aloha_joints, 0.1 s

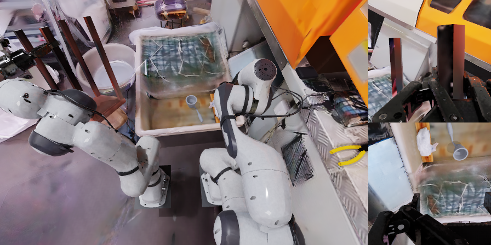R joints -6 -64 -4 -161 -1 126 -11, 346 -238 698, 48 0 -88, 0 100 -1, 88. L joints 74 24 -13 -83 -81 68 -100, 495 560 853, 61 -79 7, -73 -53 43, 33. Camera -193 18 1400, 45 -2 -89, -3 -100 0
[1.283, 0.425, -0.226, -1.456, -1.413, 1.184, -1.754, 0.37, -0.107, -1.110, -0.078, -2.810, -0.014, 2.201, -0.185, 1.00]

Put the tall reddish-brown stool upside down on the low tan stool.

[1.249, 0.494, -0.239, -1.412, -1.394, 1.214, -1.724, 0.00, -0.107, -1.110, -0.078, -2.810, -0.014, 2.201, -0.185, 1.00]
